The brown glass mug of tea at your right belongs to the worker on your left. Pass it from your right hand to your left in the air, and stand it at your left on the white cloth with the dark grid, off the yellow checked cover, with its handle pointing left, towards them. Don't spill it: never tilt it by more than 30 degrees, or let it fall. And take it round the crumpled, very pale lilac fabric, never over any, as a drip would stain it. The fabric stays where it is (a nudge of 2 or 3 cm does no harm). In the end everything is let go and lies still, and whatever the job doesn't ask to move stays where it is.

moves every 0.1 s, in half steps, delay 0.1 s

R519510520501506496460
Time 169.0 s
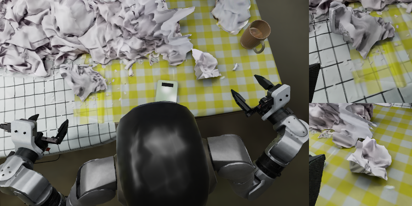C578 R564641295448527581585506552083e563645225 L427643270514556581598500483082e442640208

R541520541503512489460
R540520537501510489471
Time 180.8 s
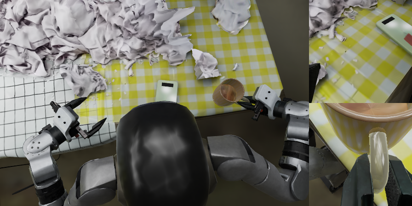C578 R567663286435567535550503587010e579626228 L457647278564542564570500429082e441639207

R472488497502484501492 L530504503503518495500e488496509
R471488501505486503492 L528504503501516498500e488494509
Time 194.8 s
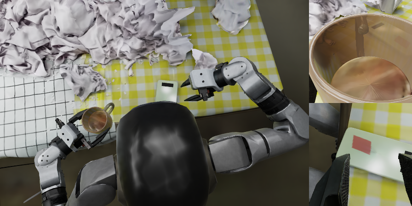C578 R521651288427567483479502598040e582620260 L457656271570524568570501428078e444633200

L462506487496482501490
L460506487496482501490
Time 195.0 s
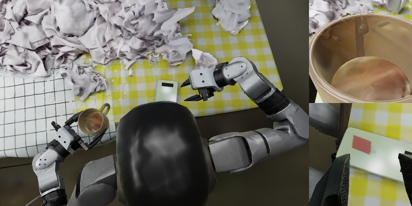C578 R521651288427567483479502598040e582620260 L454656270566524571573501432078e445633199

L460506487496482501490
L460506487496482501490
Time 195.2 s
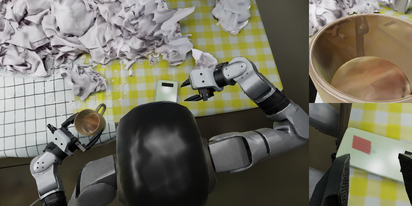C578 R521651288427567483479502598040e582620260 L451656270563524574576501435078e446633198

L459506485496482501490e513502493
L461506485496482499490e513502493
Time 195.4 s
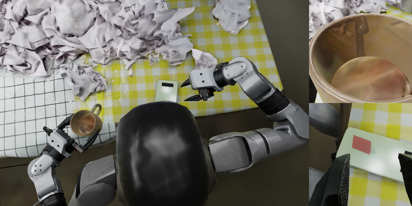C578 R521651288427567483479502598040e582620260 L448657269559524577579501439078e447633198

L459508485494480501490
L460508487494480501490
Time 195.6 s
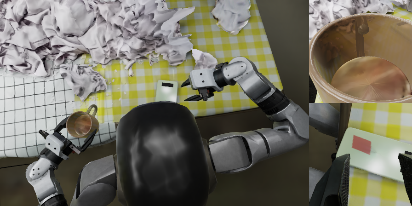C578 R521651288427567483479502598040e582620260 L445656268555523580582501443078e448634197

L457508486494480500490
L455506486496478499490
